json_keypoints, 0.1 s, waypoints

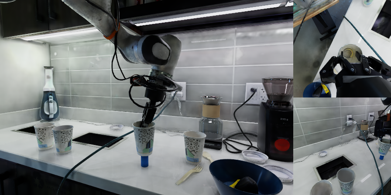R 561 115 150, -29 13 -95, 46 89 -2, 50. Camera 254 -402 327, 52 85 -10, 85 -53 0
{"arm": {"points": [596.1, 100.2, 263.9, 545.1, 84.0, 150.8, 577.7, 146.5, 149.2]}}

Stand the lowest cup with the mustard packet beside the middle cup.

{"arm": {"points": [599.9, 103.5, 248.8, 549.6, 87.9, 135.4, 580.8, 150.4, 134.5]}}
